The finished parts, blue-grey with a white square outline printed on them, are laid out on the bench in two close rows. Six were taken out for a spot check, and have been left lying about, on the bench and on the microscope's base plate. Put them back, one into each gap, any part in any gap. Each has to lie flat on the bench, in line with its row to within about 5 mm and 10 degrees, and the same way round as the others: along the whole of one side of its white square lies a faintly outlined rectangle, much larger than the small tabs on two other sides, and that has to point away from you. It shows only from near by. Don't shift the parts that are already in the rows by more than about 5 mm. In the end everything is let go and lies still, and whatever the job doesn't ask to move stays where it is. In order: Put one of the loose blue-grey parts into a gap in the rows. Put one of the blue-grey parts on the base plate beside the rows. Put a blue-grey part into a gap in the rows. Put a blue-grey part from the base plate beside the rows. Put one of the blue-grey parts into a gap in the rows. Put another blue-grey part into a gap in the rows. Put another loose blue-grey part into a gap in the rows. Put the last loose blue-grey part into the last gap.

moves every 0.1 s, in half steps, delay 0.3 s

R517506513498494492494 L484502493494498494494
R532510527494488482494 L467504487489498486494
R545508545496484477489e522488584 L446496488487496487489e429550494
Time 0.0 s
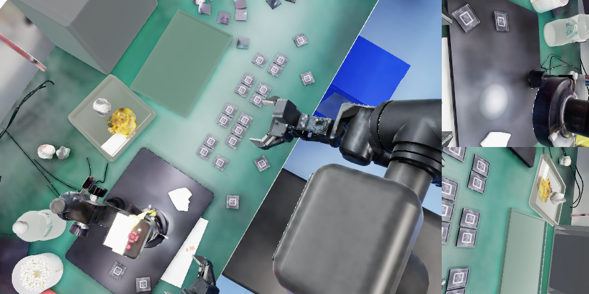C580 R522730311424559527532498595107e637667266 L471733211438561549561499579107e568670139

R546504550496482474489e523484598 L441492486486496485489e413556498
R550506552500478472489 L440494485484496484489
R547504551498478473489 L434490486485494486489
R548506553498480473489 L433492489487494482489
R546506554501482474489 L433492489487494482489e383554549
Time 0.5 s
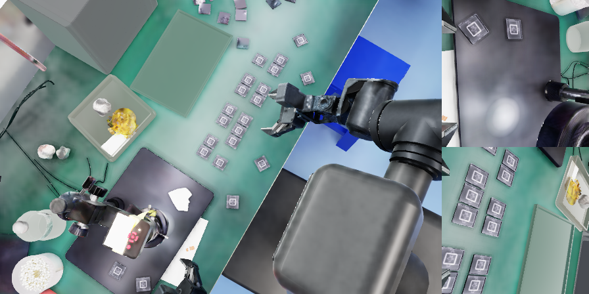C580 R532734318434573514520499598093e640665279 L464736206448576539559498581093e556678140

R550508552500482472489 L432492492485494483489e354522505
R550508549500480472489 L430494488484494481489
R549508550502480473489 L428500480481494476489e321470465
R552510548503480470489 L419498478478492471489e315462482
R553512550503480470489 L414498484476492468489e318458506
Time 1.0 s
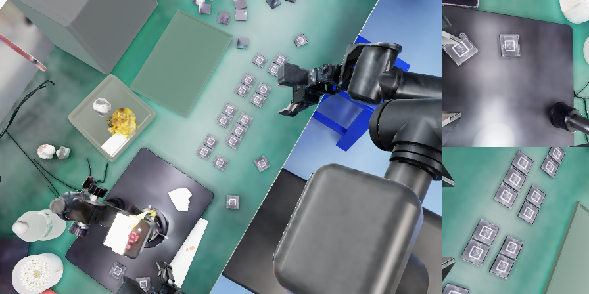C580 R546736331454589500500500600073e640659301 L452737205463589527555498583073e526689147

R553512550503480470489 L411498490476490468489e323450519
R555516549506480471490 L412506497477490469491e341442530
R551518542505480474494 L429512502481494476495e379448535
R533512524503488482500 L462508506490498487500
R525516518502490485500 L474508506493498492500
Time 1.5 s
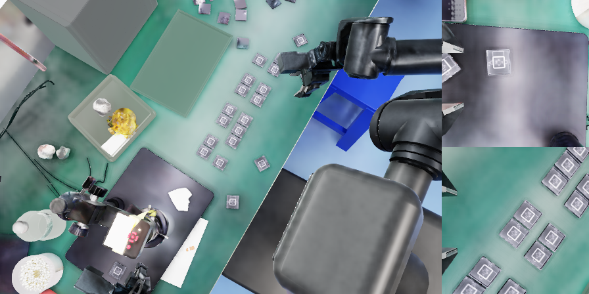C580 R559739343479598497483499598055e637650319 L437739203485598510550499587055e496682148

R525522518503490486500 L478512506495498491500
R523522519502492487500 L481512511495498491500e458468511
R517518513501492490500 L485508509496498493500e460464503
R512512512502494492500 L485506498493502497500
R509512507501496495500 L489506502
